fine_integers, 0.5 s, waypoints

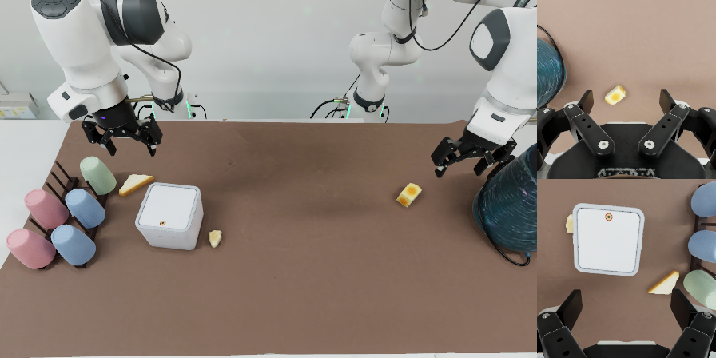R 561 -334 307, -1 2 -100, -4 -100 -2, 88. L 626 392 312, 4 2 -100, 4 -100 -2, 87. Camera 1057 -55 879, -59 4 -80, 2 100 3
56065,-33366,30717,-31208,645,122,8760,62588,39208,31239,-31199,-575,-659,8720

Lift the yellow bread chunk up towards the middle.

56065,-33366,30717,-31208,645,122,8760,58698,41118,28174,-31364,1211,-1293,8720
